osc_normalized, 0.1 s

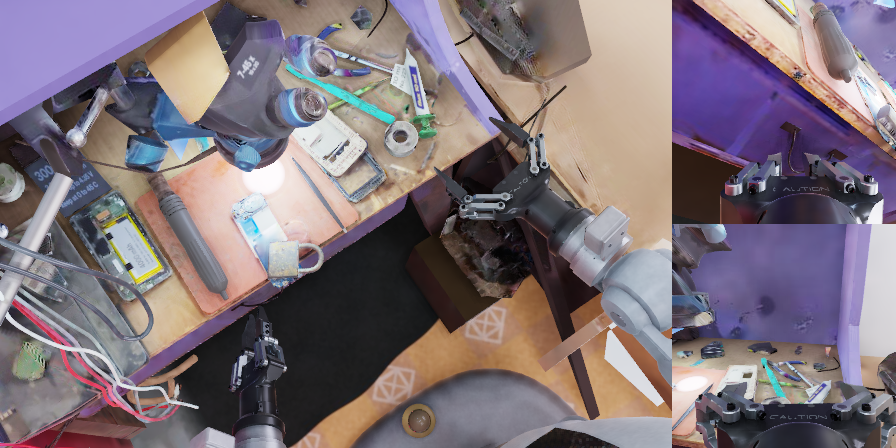R 427 -209 105, 96 15 -23, 16 -99 1, 101. L 413 139 -77, 78 -42 -46, 0 -75 67, 24. Camera 226 121 1025, 21 -14 -97, -55 -83 0

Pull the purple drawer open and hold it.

[0.000, 0.000, 0.000, 0.000, 0.000, 0.000, -1.00, 0.023, 0.003, -0.003, 0.000, 0.000, 0.000, 0.54]
